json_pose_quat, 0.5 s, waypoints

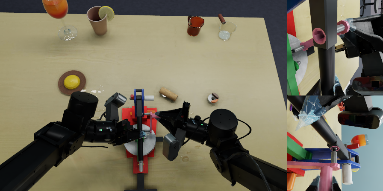R 391 -57 109, 45 87 -20, 39 1 92, 13. L 333 -3 110, 6 -86 -50, -8 -51 86, 15. Camera 158 -11 746, 42 0 -91, -1 -100 0
{"right": {"position": [0.391, -0.057, 0.109], "rotation": [0.038, 0.311, 0.708, 0.632], "gripper": 0.013}, "left": {"position": [0.333, -0.003, 0.110], "rotation": [0.496, 0.867, -0.019, 0.048], "gripper": 0.015}}

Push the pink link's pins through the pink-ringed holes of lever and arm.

{"right": {"position": [0.391, -0.042, 0.111], "rotation": [0.037, 0.312, 0.706, 0.634], "gripper": 0.000}, "left": {"rotation": [0.497, 0.866, -0.019, 0.047], "gripper": 0.000}}
